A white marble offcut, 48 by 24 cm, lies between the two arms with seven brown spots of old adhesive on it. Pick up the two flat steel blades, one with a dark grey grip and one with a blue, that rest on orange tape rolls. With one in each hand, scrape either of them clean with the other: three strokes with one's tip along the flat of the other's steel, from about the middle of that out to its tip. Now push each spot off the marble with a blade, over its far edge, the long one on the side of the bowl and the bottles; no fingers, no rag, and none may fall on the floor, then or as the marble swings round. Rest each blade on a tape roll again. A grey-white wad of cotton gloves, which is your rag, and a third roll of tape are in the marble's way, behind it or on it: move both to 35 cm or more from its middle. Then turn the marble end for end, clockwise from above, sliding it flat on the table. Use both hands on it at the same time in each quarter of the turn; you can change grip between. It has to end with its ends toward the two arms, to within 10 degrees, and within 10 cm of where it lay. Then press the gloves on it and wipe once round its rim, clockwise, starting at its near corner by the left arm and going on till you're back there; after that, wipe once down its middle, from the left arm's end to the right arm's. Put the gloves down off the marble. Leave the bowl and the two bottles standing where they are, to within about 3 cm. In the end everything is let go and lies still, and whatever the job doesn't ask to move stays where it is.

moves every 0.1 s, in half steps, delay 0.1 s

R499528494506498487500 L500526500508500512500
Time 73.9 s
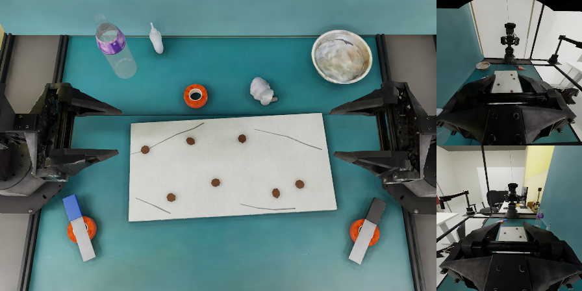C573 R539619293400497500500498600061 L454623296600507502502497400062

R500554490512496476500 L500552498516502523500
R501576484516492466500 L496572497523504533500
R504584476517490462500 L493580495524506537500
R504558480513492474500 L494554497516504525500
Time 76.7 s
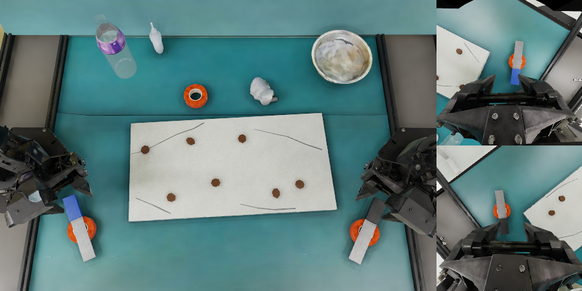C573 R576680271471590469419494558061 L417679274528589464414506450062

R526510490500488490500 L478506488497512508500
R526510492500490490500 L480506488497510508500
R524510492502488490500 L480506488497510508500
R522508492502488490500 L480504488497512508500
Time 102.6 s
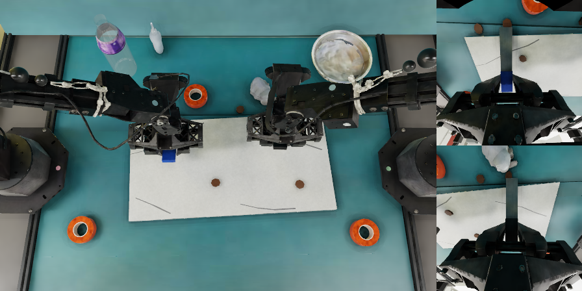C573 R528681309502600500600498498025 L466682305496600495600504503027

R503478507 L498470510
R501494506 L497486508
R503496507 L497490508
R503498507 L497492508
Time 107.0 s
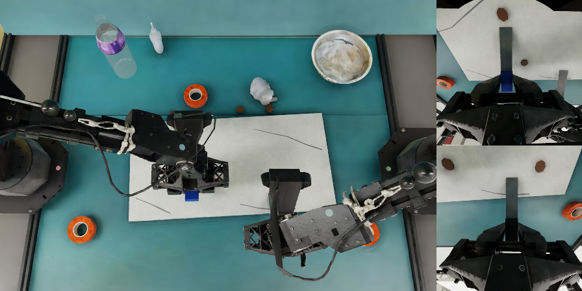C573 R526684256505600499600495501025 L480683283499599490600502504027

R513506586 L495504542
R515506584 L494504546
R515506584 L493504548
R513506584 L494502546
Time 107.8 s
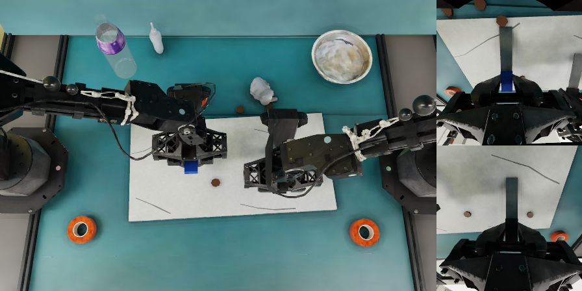C573 R527683287505600499600495501025 L479684299498599489600502504027

R516508580 L498500524
R516506580 L498502520
R514508568 L499502518
R513506553 L501502518
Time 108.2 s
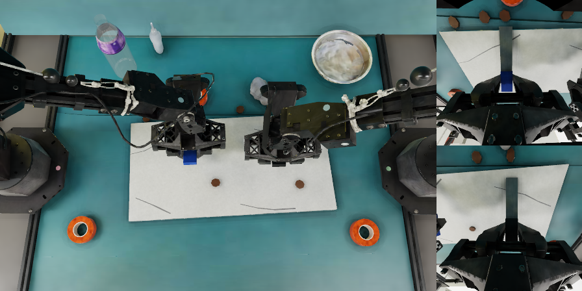C573 R527683301505600499600495500025 L478684304498599489600502504027

R511504539 L499488516
R508504534 L500478510
R506478521 L505462507
R504452513 L507452505
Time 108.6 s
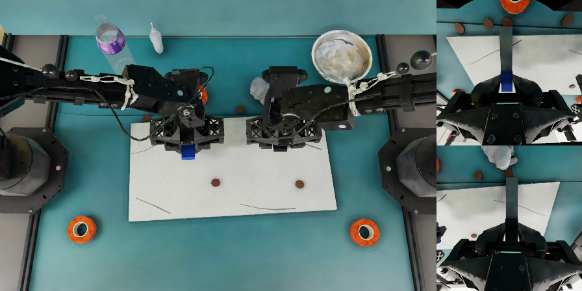C573 R529683309505600499600495500025 L477682306496599489600504504027

R509460473500498498490 L514464476
R517480442 L523478451
R516496432500496500490 L525488439
R522504421500494498490 L526494423
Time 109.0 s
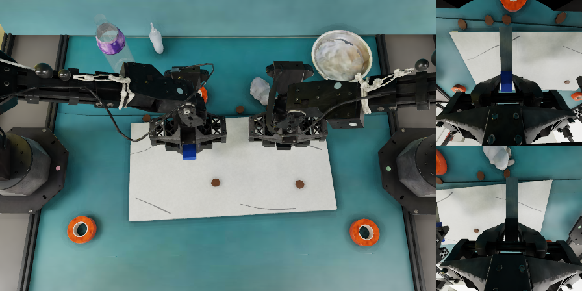C573 R530677305505600500600495500025 L479678303497599489600503505027

R529510420498494498490 L528496422
R530510414498494498490 L529500418
R525510438 L521502439
R526510436 L519504438
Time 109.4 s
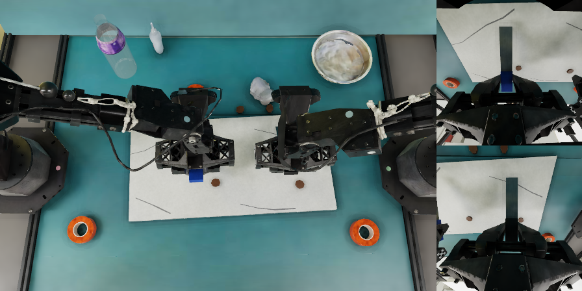C573 R532676292504600500600496503025 L482677291498599490600502504027

R529510430 L523502431
R532510414501496496490 L527504419
R527510438501494494490 L520504434
R527512440501494496490 L520502434
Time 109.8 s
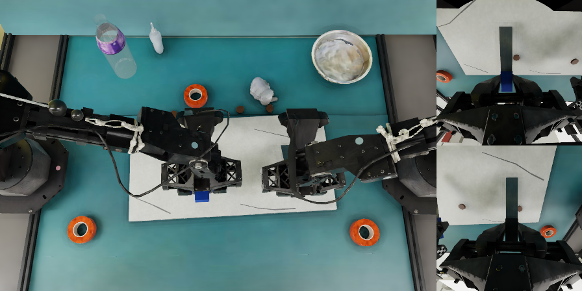C573 R535676281504600500600496504025 L486677280498599490600502504027

R530512434 L524500433
R533510417501496496490 L524502421
R529512438499496494490 L518502434
R527510440499496496490 L518502434
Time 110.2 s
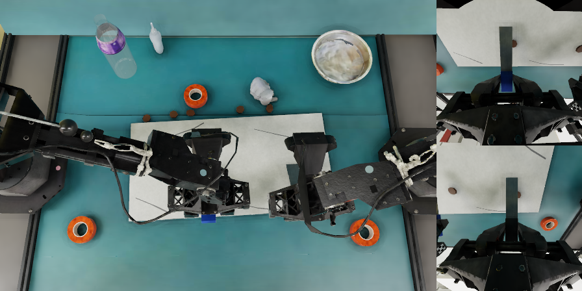C573 R538677269504600500600496506025 L489677270498599490600503504027

R528510436501498496490 L523502431498498500490
R531512418501496496490 L523502419
R524510437501494496490 L514502433
R522522443501496496490 L515512438
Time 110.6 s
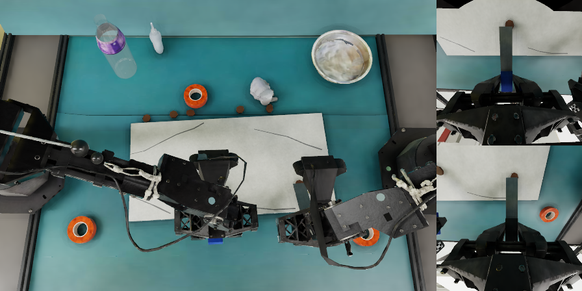C573 R542677258504600499600496508025 L492677260498599490600503505027

R521534441503498496490 L519524440
R518544458 L517534464
R512548488 L508538487
R507536519 L504524509
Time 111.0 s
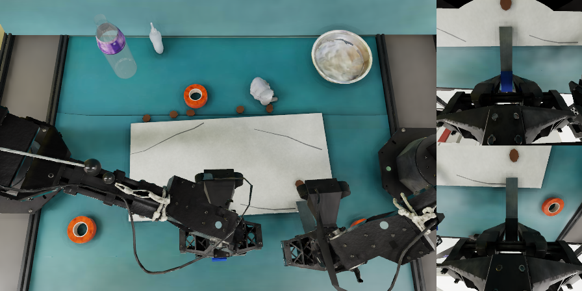C573 R543681250504600499599496510025 L494682253498599490600503505027

R509526538503502494490 L500512524
R511516551503502492490 L497506538
R510512555 L498500544
R508510568 L499494561
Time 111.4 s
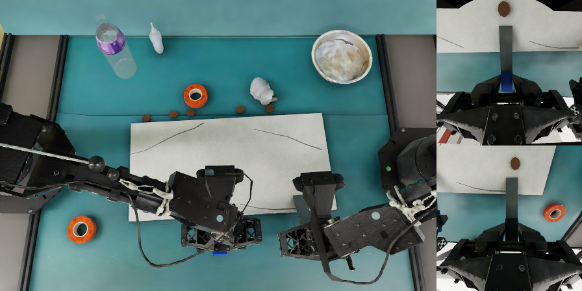C573 R543683255504600499599496509025 L494685257497599490600503504027

R508510579 L497490571
R507510587 L498488577
R509510587 L496490579
R509510587 L498488577
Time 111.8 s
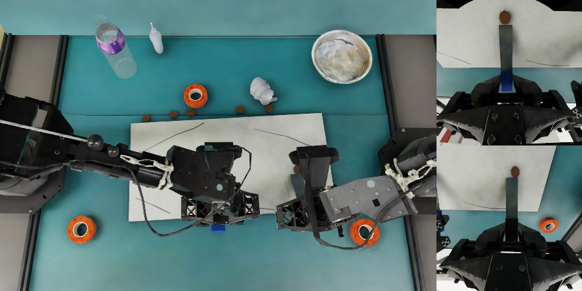C573 R542683268505600500599495510025 L494685270496599490600504504027

R509510585 L499488575
R511510585 L497488575
R509510583 L497488575
R509510583 L496490577
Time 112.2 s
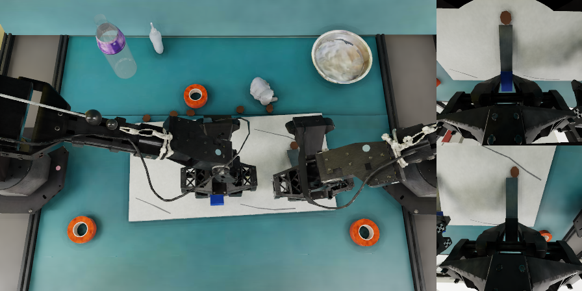C573 R541683283504600500599496510025 L493685283497599489600504504027

R509512583 L496490577
R511512583 L497490575501498496490
R510510579 L497490573
R511512551 L500488547
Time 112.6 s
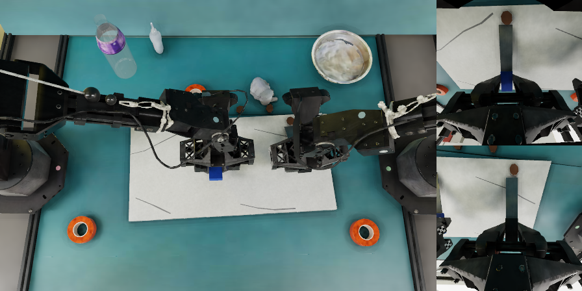C573 R540683298504600500599496510025 L492685297497599489600503504027

R507512538 L500490535
R504510533 L499490526
R503506537 L501486529
R501504537 L500484533
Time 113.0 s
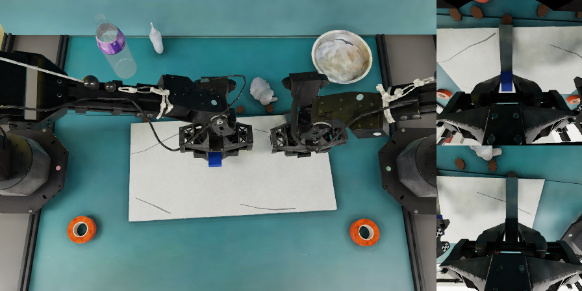C573 R541683306505600500599495509025 L492685304498599489600503504027

R502480523 L502460525
R504456511 L506434513
R504464503 L508440503
R502484502 L508462499
